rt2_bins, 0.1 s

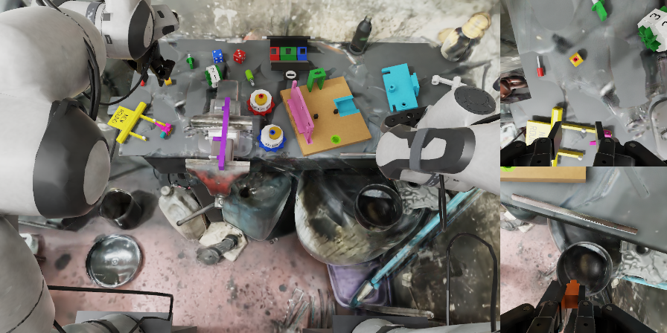R 417 -382 74, 1 -1 -100, 29 -96 1, 17. L 659 263 137, 4 6 -100, -26 -96 -7, 41. Camera 72 -2 922, 39 0 -92, 2 -100 1

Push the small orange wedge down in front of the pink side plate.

0 128 128 128 128 128 128 255 126 135 123 128 129 125 137
